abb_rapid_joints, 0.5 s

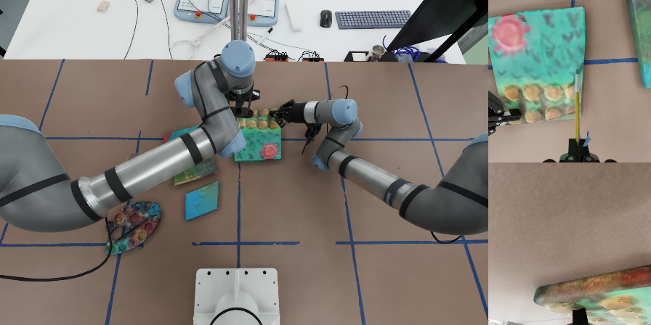R joints 45 -38 24 12 110 199, 692 -144 33, 39 64 -66, -86 51 0, 0. L joints -40 -157 -55 -107 -101 -240, 678 -12 141, 30 -2 -95, 7 100 0, 5. Camera 194 -4 829, 34 -2 -94, -1 -100 2
T_ROB_R: MoveAbsJ [44.6,-37.5,24.4,12.3,110.4,199.4], vmax, fine, tool0;
T_ROB_R: g_MoveTo 0.0;
T_ROB_L: MoveAbsJ [-40.3,-157.4,-55.1,-107.0,-101.1,-240.2], vmax, fine, tool0;
T_ROB_L: g_MoveTo 4.6;

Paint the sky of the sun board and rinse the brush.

T_ROB_R: MoveAbsJ [44.4,-37.5,24.3,12.0,110.5,199.4], vmax, fine, tool0;
T_ROB_R: g_MoveTo 0.2;
T_ROB_L: MoveAbsJ [-37.2,-134.8,-87.1,-103.4,-100.9,-227.3], vmax, fine, tool0;
T_ROB_L: g_MoveTo 0.0;
